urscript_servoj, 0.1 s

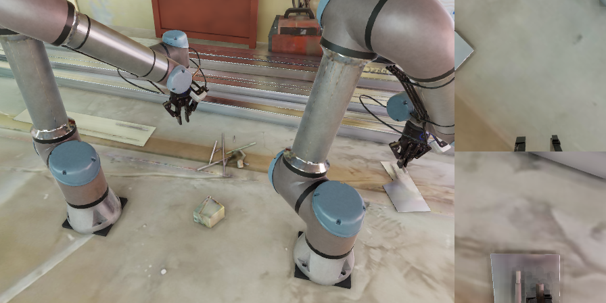R joints 42 -79 126 -137 -90 118, 400 -577 33, -1 0 -100, 25 -97 0, 8. L joints 54 -87 127 -130 -90 103, 418 191 76, 0 0 -100, 66 -75 0, 24. Camera -533 -204 795, 74 18 -65, 23 -97 0
servoj([0.7370, -1.3762, 2.1926, -2.3936, -1.5671, 2.0594]) # right
rq_move(231) # right
servoj([0.9440, -1.5259, 2.2181, -2.2624, -1.5623, 1.7964]) # left
rq_move(184) # left

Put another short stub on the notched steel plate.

rq_move(255) # right
servoj([0.7224, -1.4156, 2.1513, -2.3083, -1.5634, 1.9151]) # left
rq_move(185) # left
